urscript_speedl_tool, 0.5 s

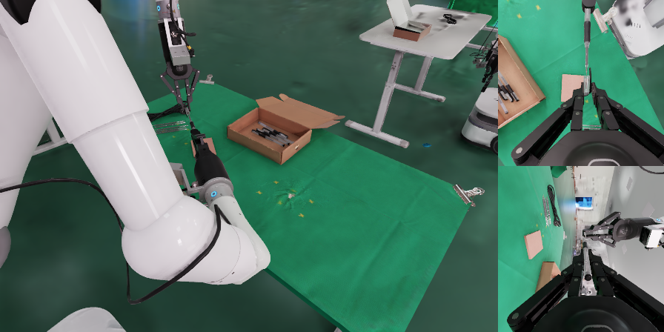R -148 489 738, -33 1 95, -1 -100 1, 8. L -192 482 870, 11 94 -32, -95 0 -32, 14. Camera 663, 0 63 77, 100 0 0

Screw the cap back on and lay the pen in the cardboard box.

speedl(in_tool([-0.003, 0.000, 0.060, 0.00, 0.00, 0.00]), a=5) # right
rq_move(255) # right
speedl(in_tool([0.000, 0.000, 0.000, 0.00, 0.00, 0.00]), a=5) # left
rq_move(255) # left
